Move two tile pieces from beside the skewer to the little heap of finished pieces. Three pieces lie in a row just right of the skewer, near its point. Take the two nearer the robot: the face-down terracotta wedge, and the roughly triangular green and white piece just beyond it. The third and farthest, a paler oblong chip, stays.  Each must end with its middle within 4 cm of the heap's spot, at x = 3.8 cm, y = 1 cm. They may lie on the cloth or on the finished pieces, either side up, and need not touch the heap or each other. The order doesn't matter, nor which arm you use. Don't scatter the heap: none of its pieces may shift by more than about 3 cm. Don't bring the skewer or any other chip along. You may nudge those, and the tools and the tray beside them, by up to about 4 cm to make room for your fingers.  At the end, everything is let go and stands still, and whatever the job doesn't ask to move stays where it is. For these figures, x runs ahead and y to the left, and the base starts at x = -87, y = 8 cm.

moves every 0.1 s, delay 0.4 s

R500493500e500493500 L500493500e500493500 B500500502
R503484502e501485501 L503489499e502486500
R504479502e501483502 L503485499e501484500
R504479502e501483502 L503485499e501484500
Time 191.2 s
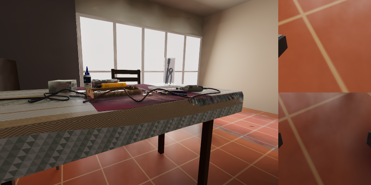C509 R604700395500569573600499501082e610660252 L394709384498567574600501502082e390663239 E500510

R504479502e501482502 L503485499e502482500
R503480502e501481502 L503485499e502482500
R504480502e501482502 L503485499e502482500
R504479502e501482502 L503485499e501482500
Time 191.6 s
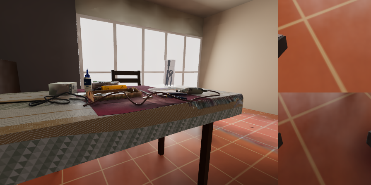C509 R603701395500569572600499501082e610661252 L394708385498567574600501502082e390663239 E500510

R504479502e501482502 L503486499e501482500
R503480502e501481502 L501484500e501482500
R504480502e501481502 L501484499e501482500
R504480502e501482502 L502484499e501482500
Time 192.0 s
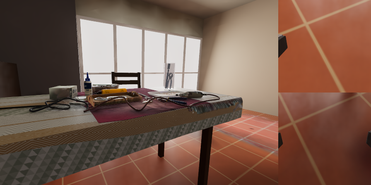C509 R603701395500569572600499502082e610661252 L394708385498567574600501502082e390663239 E500510

R504479502e501482502 L502484500e501482500
R503479502e501482502 L502483500e501482500
R504479502e501481502 L501483499e501482500
R504480502e501481502 L502484499e501482500
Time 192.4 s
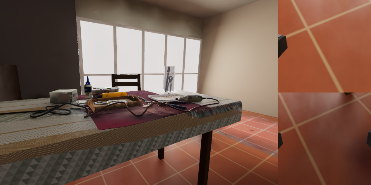C509 R603701395500569572600499502082e610661252 L394708385498567574600501502082e390663239 E500510

R504480502e501482502 L502484500e501482500
R504480502e501482502 L501484500e501482500
R504480502e501482502 L502484500e501482500
R504479502e501481502 L502484499e501482500
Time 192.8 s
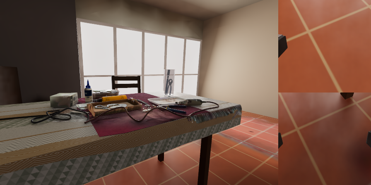C509 R603701395500569572600499502082e610661252 L394708384498567574600501502082e390663239 E500510

R504480502e501483502 L502485499e501483500
R503488502e501490502 L501492499e501490500
R502495502e501496501 L501498500e501497500
Re500499500 L502501500e501499501
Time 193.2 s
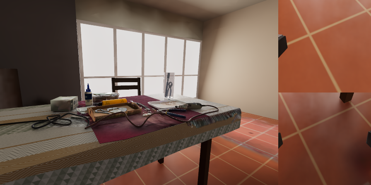C509 R603701395500569572600499502082e610661252 L394708384498567574600501502082e390664239 E500510

Re500499500 L502501499e501500500
Re500499500 L502502499e501500500
L502501500
hold
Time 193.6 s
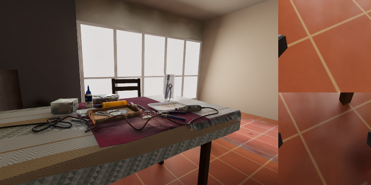C509 R603700395500569572600499502082e610661252 L394708384498567574600501502082e390663239 E500510

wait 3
R500497499 L500502497
R499495498 L500504494
R498491496498501500500 L500508487498500500500
R496487494497502501500 L500511481497500500500
R495479493497502501500 L500515474496500500500
R494476490496502500500 L501519468495500500500
R492469489496503501500 L501524459495501500500
R491465487495503501500 L501528453494501500500
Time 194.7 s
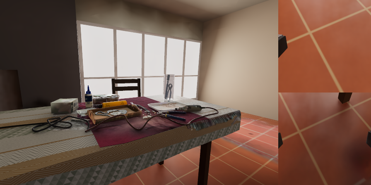C509 R603698394501571571600499501082e610661253 L393711381498568573600501502082e390663236 E500510

R490462486495503501500 L501532448493500500500
R490460486495504501500 L501532447493500500500
R490459486494504501500 L501533445492500499500
R489459486494503501500 L501533445492501499500
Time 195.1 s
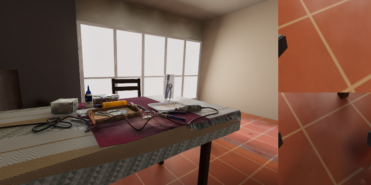C509 R601687389502576565600500497082e607661256 L394720366498573568600501501082e390663225 E500510

R489459486495503501500 L501532445493501500500
R490459486495504501500 L501532445493500500500
R490459486494504501500 L501533445492500500500
R489458486494504501500 L501533445492500500500
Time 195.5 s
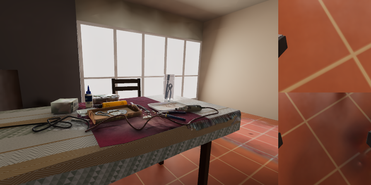C509 R597672381505582557600500491082e603658264 L394733344499580560600501501082e390660211 E500510

R489458487495504501500 L501532445493501500500
R489459486495503501500 L501532444493501500500
R490461487495503501500 L500531447493500500500
R490462488495503501500 L500529450493500500500
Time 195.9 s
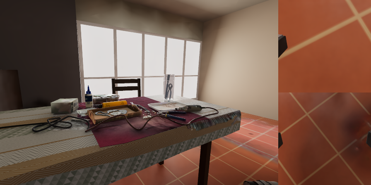C509 R594658375507587549599500486082e599654275 L394745325499585552600501500082e390656199 E500510

R492467489496503501500 L501525457494500500500
R493471491497503501500 L501521463495500500500
R494478493497502501500 L501516471496500500500
R495482495498501501500 L500513476496500500500
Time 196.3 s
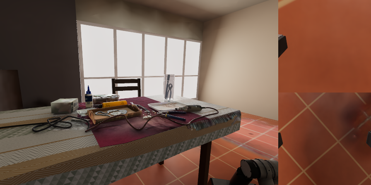C509 R589640368508592539598500480082e595645291 L394760300500590543600501499082e391651188 E500510

R497488496 L500509485
R498492498499501500500 L500506491
R499496499 L500502496
L500500498
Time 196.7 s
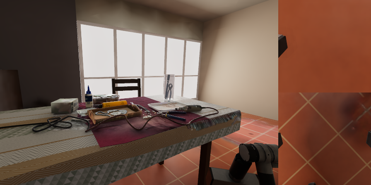C509 R586629364508594534597500477082e593638300 L394768286500593536600501499082e392648184 E500510

hold
hold
hold
R500493500e500493500 L501493500e498493501
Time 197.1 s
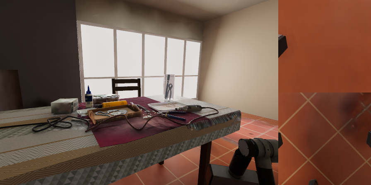C509 R586626363508594533597500476082e592636302 L394770282500594535600501499082e392648183 E500510

R500486500e500486500 L500486500e498486501
R500482500e500482500 L500482500e499482500
R500482500e500482500 L500482500e500482500
R500482500e500482500 L500482500e500482500
R500482500e500482500 L500482500e500482500
R500482500e500482500 L500482500e500482500
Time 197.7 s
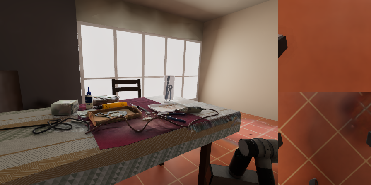C509 R586626363508594533597500476082e592636302 L395770282500594535600501499082e392648183 E500510

R500482500e500482500 L500482500e500482500
R500482500e500482500 L500482500e500482500
R500482500e500482500 L500482500e500482500
R500482500e500482500 L500482500e500482500
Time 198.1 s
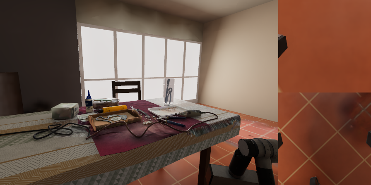C509 R586626363508594533597500476082e592636302 L395770282500594535600501499082e392648183 E500510

R500482500e500482500 L500482500e500482500
R500482500e500482500 L500482500e500482500
R500482500e500482500 L500482500e500482500
R500482500e500482500 L500482500e500482500
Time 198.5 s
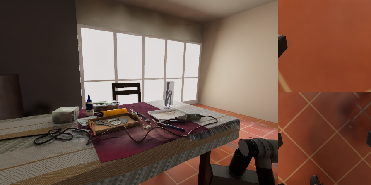C509 R586626363508594533597500476082e592636302 L395770282500594535600501499082e392648183 E500510

R500482500e500482500 L500482500e499482500
R500482500e500482500 L500482500e500482500
R500482500e500482500 L500482500e500482500
R500482500e500482500 L500482500e500482500
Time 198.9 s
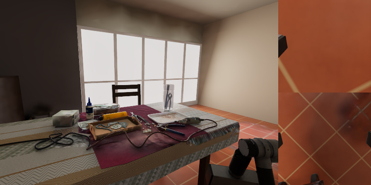C509 R586626363508594533597500476082e592636302 L395770282500594535600501499082e392648183 E500510

R500482500e500482500 L500482500e500482500
R500482500e500482500 L500482500e500482500
R500482500e500482500 L500482500e500482500
R500482500e500482500 L500482500e500482500
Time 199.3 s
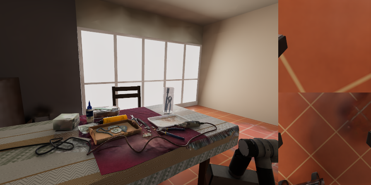C509 R586626363508594533597500476082e592636302 L395770282500594535600501499082e392648183 E500510

R500482500e500482500 L500482500e500482500
R500482500e500482500 L500482500e500482500
R500482500e500482500 L500482500e500482500
R500482500e500482500 L500482500e500482500
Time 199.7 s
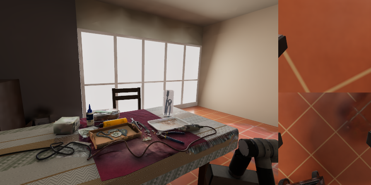C509 R586626363508594533597500476082e592636302 L395770282500594535600501499082e392648183 E500510

R500482500e500482500 L500482500e500482500
R500482500e500482500 L500482500e500482500
R500482500e500482500 L500482500e500482500
R500482500e500482500 L500482500e500482500
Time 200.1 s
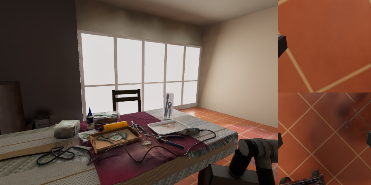C509 R586626363508594533597500476082e592636302 L395770282500594535600501499082e392648183 E500510

R500482500e500482500 L500482500e500482501
R500482500e500483500 L500482500e500482500
R500482500e500482500 L500482500e500483500
R500483500e500483500 L500482500e500482500
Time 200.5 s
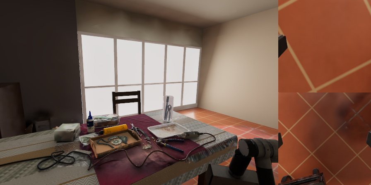C509 R586626363508594533597500476082e592636302 L395770282500594535600501499082e392648183 E500510

R500482500e500482500 L500482500e500482501
R500482500e500482500 L500482500e500482501
R500482500e500482500 L500482500e500482501
R500482500e500482500 L500482500e500483501
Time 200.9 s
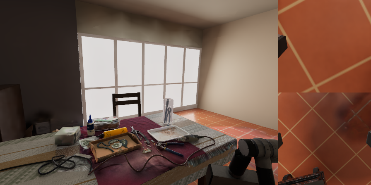C509 R586626363508594533597500476082e592636302 L395770282500594535600501499082e392648183 E500510

R500482500e500482500 L500482500e500483500
R500482501e500482497 L500483500e500480502
R500482500e501480497 L500481500e500479503
R500482500e501481498 L500481500e500481501
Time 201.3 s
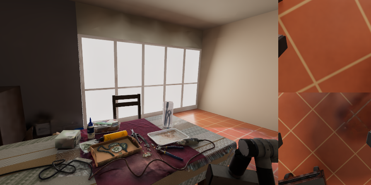C509 R586626363508594533597500475082e592635302 L395770282500594535600501499082e392647183 E500510

R500482500e500482500 L500482501e500482501
R500482500e500481497 L501483501e501480503
R500481500e500480496 L500482500e501478503
R500482500e500481498 L500481500e500480502
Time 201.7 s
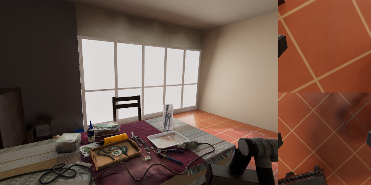C509 R585626363508594533597500475082e592635303 L395770282500594535600501499082e392647182 E500510

R500482500e500482500 L500481500e500482500
R500482500e500482500 L500482500e500483500
R500482501e501482497 L500483500e500481502
R500482500e501481497 L500482500e500479503
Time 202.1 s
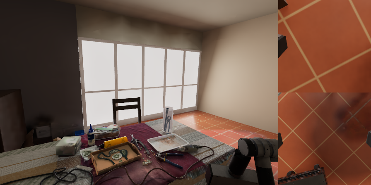C509 R586626363508594533597500475082e592636303 L395770282500594535600501499082e392648183 E500510

R500482499e500482499 L500482500e500481501
R500482500e500482500 L500482500e500482501
R500482500e500482500 L500482500e500482501
R500482500e500482500 L500482500e500482500
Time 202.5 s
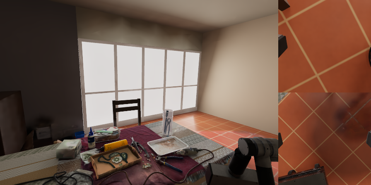C509 R585626363508594533597500475082e592635303 L395770282500594535600501499082e392648182 E500510

R500482500e500482500 L500482500e500483501
R500486500e500486500 L500486500e500486501
R500493501e500492497 L500494500e501491503
R500497499e500497498 L500497500e500496502
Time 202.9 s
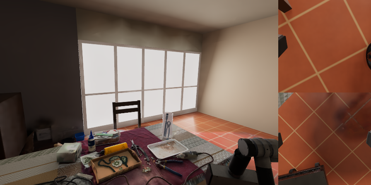C509 R585626363508594533597500476082e592636303 L395770282500594535600501499082e392648183 E500510

Re500500500 Le500500501
Re500500500 Le500500500
Re500500500 Le500500500
hold
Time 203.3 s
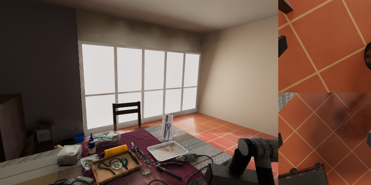C509 R585626363508594533597500475082e592635303 L395770282500594535600501499082e392648183 E499511

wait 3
E397658
E397658
E439615
E485545
E499508
hold
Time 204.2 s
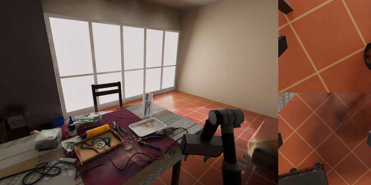C525 R554621376501594534600500498082e574631319 L387766254492594534598501522082e407643157 E490521

hold
B504498505
B509495510
B513493514
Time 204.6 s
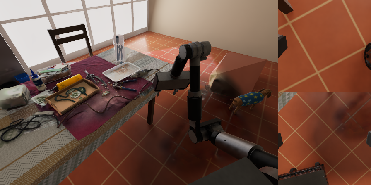C541 R535616380496594534599500511082e562626326 L385760237487594532594501534082e418638143 E479541

B516491517
B517490518
B518490518
B518490518
B518490518
B518490518
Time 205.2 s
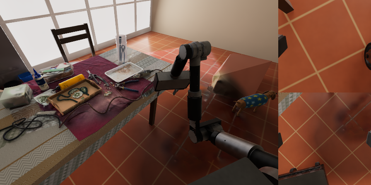C541 R535616380496594534599500511082e562626326 L385760237487594532594501534082e417638143 E479541

B517490519
B517490519
B517490519
B517490519
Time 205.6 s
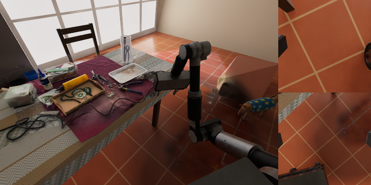C541 R535616380496594534599500511082e562626326 L385760237487594532594501534082e417638143 E479541

B517490518
B517490518
B518490518
B518490518
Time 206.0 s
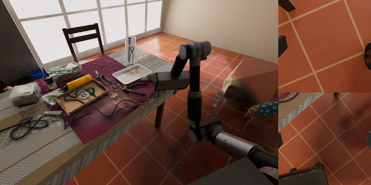C541 R535616380496594534599500511082e562626326 L385760237487594532594501534082e417638143 E479541

B518490519
B518490519
B517490519
B517490518
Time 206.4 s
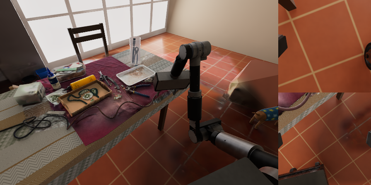C541 R535616380496594534599500511082e562626326 L385760237487594532594501534082e417638143 E479541

B517490518
B517490518
B517490518
B517490519
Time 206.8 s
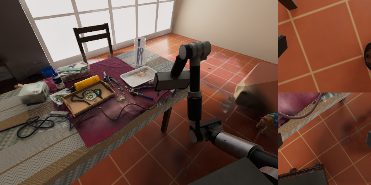C541 R535616380496594534599500511082e562626326 L385760237487594532594501534082e417638143 E479541

B517489519
B517489519
B518489519
B518490518
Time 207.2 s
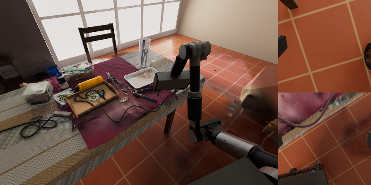C541 R535616380496594534599500511082e562626326 L385760237487594532594501534082e417638143 E479541

B518490518
B517490518
B517490518
B517490519
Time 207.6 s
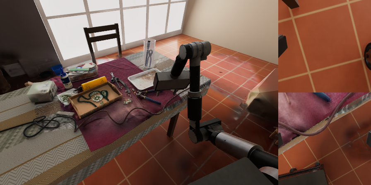C541 R535616380496594534599500511082e562626326 L385760237487594532594501534082e417638143 E479541

B517490519
B517490519
B517490519
B517489518
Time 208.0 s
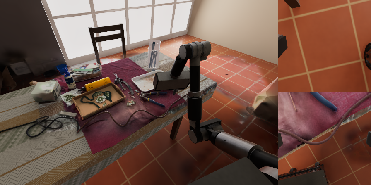C541 R535616380496594534599500511082e562626326 L385760237487594532594501534082e417638143 E479541

B517489518
B517489518
B517490518
B517490519
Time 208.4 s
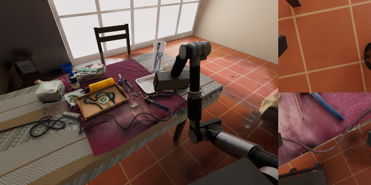C541 R535616380496594534599500511082e562626326 L385760237487594532594501534082e417638143 E479541

B517490519
B517490519
B517490519
B517490518
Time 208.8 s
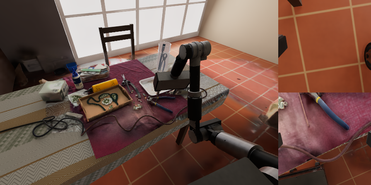C541 R535616380496594534599500511082e562626326 L385760237487594532594501534082e417638143 E479541

B517489518
B518489518
B518489518
B518490519
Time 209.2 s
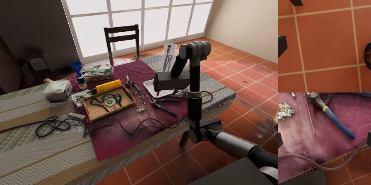C541 R535616380496594534599500511082e562626326 L385760237487594532594501535082e417638143 E479541

B517490519
B517490519
B517490519
B517489518
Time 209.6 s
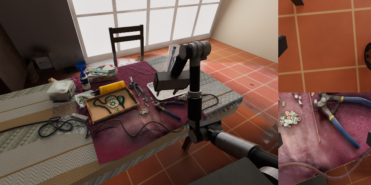C541 R535616380496594534599500511082e562626326 L385760237487594532594501534082e417638143 E479541

B517489518
B517489518
B517490518
B517490519
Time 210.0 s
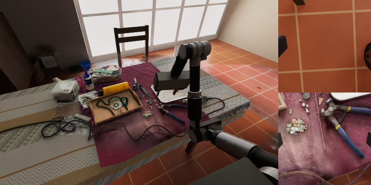C541 R535616380496594534599500511082e562626326 L385760237487594532594501535082e417638143 E479541

B517490519
B517490519
B512492514
B508494508
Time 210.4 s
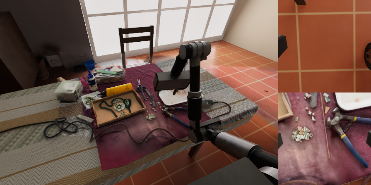C541 R535616380496594534599500511082e562626326 L385760237487594532594501535082e417638143 E479541

B504496505
hold
hold
hold
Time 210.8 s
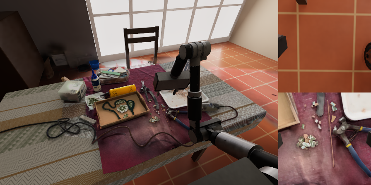C541 R535616380496594534599500511082e562626326 L385760237487594532594501535082e417638143 E479541

hold
hold
R501506500498499500460
R502512499496499499460
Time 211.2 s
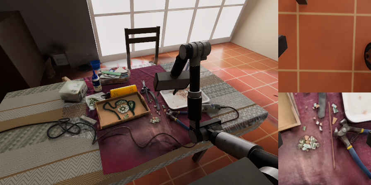C541 R535616380496594534599500511082e562626326 L385760237487594532594501535082e417638143 E479541

R505525496491498498462
R508536494487497498474
R512544492485497498491
R513548490485497498500
R513549490487497498500
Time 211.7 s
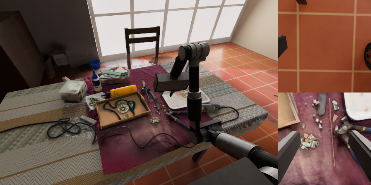C541 R535618380496595531599500512046e562626325 L385760237487594532594501535082e417638143 E479541

R512549490489498498500
R508546490493499498500
R504543490497499499500
R499530493
